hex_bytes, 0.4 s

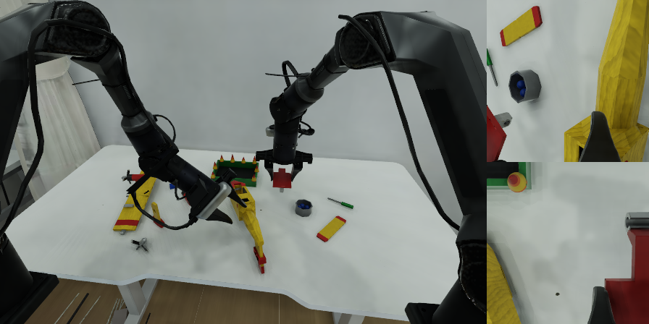R 108 405 586, 5 98 22, 99 -2 -13, 49. L -20 416 452, 71 70 3, -66 68 -33, 46. Camera 511, 0 52 85, 100 0 0

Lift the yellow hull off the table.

7FD7FB801800800800F328048048027FF7FA8068A0
